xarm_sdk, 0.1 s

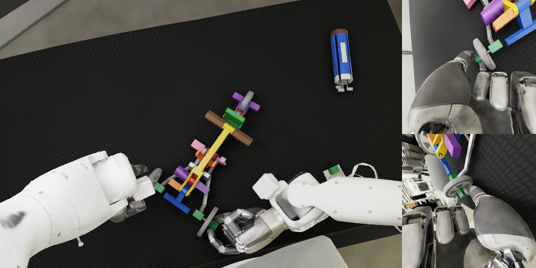R 255 27 39, 44 75 -49, 66 -64 -40, 17, tips -41 -84 194, -39 -110 195, -20 -77 100, 0 -78 94, 18 -84 82. L 400 158 40, 25 -66 -71, -55 50 -67, 15, tips -41 85 191, -41 109 192, -22 77 101, -3 78 96, 16 84 85. Camera 239 62 940, 25 -6 -97, -24 -97 0
right.set_servo_cartesian([255.5, 27.4, 38.6, -141.1, -50.8, 13.6])
right.set_gripper_position(156)
right.move_thumb(-40.6, -84.0, 193.7)
right.move_index(-39.0, -109.8, 194.9)
right.move_middle(-20.2, -77.0, 100.2)
right.move_ring(-0.4, -78.4, 94.4)
right.move_little(17.6, -84.4, 81.9)
left.set_servo_cartesian([399.7, 158.1, 40.3, -136.6, -13.6, -145.2])
left.set_gripper_position(133)
left.move_thumb(-40.6, 84.6, 190.8)
left.move_index(-40.8, 109.4, 192.1)
left.move_middle(-22.1, 76.9, 101.4)
left.move_ring(-3.4, 78.3, 96.2)
left.move_little(16.0, 83.7, 84.9)

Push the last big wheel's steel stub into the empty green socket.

right.set_servo_cartesian([258.4, 29.6, 39.4, -141.0, -50.8, 13.5])
right.set_gripper_position(0)
right.move_thumb(-40.7, -83.8, 193.8)
right.move_ring(-0.5, -78.4, 94.3)
right.move_little(17.7, -84.3, 82.0)
left.set_servo_cartesian([397.0, 154.9, 40.4, -136.5, -13.8, -145.2])
left.set_gripper_position(0)
left.move_thumb(-40.7, 84.3, 190.9)
left.move_index(-40.7, 109.3, 192.1)
left.move_ring(-3.5, 78.4, 96.0)
